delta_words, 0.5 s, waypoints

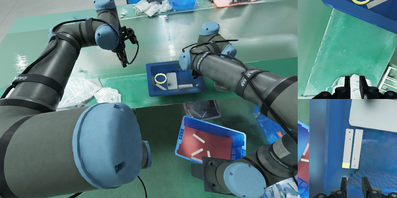R 252 668 500, 1 100 -6, -17 6 98, 26. L -180 535 502, 0 100 0, 46 0 -89, 17. Camera 797, -6 89 45, 100 7 0

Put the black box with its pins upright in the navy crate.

R right 154 up 8 near 13 tipaway 3 ccw 39 tipleft 2 open 9 L right 0 tipaway 0
